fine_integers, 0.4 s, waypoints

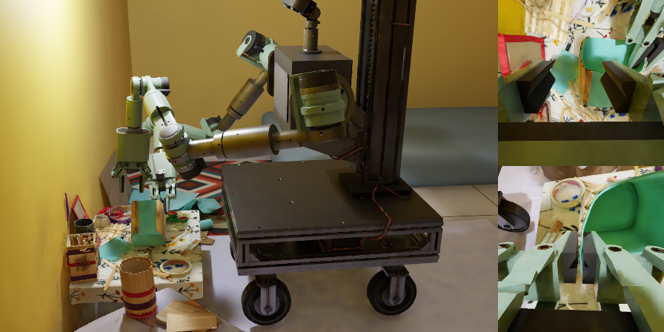R 489 -76 108, -1 71 -70, 99 -10 -12, 4. L 584 -60 192, 10 -11 -99, -99 -8 -9, 47. Base. Head 0 58. Camera 441 1645 876, -12 -93 -34, -99 13 0
48891,-7590,10779,-18602,-16020,-6573,397,58369,-6000,19236,22896,-21237,2355,4733,0,0,0,4,10101

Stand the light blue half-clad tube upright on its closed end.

48959,-6322,12089,-19371,-16992,-5804,41,58129,-6162,18642,22860,-21260,2279,4974,7,5,19,1,10078
